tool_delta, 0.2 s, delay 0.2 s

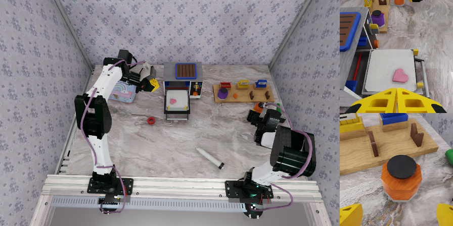R 443 844 512, 27 47 84, 95 1 -31, 69. L -80 694 578, 87 50 0, -1 2 -100, 0. Camera 906, -2 85 53, 100 2 0

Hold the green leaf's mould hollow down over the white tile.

R505503504499503500501 L500500500500500500500
